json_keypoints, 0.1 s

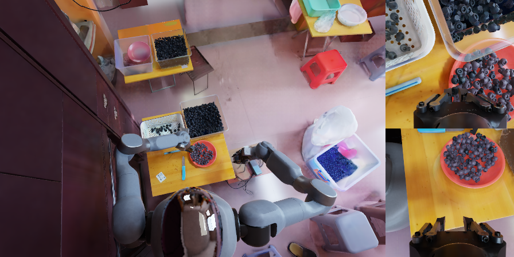R 340 -283 108, 2 42 -91, 100 -3 1, 33. L 422 5 47, -3 -17 -99, -17 -97 17, 14. Camera 73 -7 1459, 35 -1 -94, -4 -100 -1
{"right": {"points": [337.7, -333.4, 216.8, 313.8, -281.8, 107.8, 367.1, -283.5, 108.4]}, "left": {"points": [425.5, 24.7, 165.2, 419.0, -11.8, 49.8, 424.7, 21.4, 44.0]}}

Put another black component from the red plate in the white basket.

{"right": {"points": [337.6, -333.3, 216.8, 313.4, -281.8, 107.7, 367.5, -283.5, 108.4]}, "left": {"points": [427.6, 25.6, 180.1, 422.6, -4.7, 63.6, 426.0, 14.7, 60.2]}}
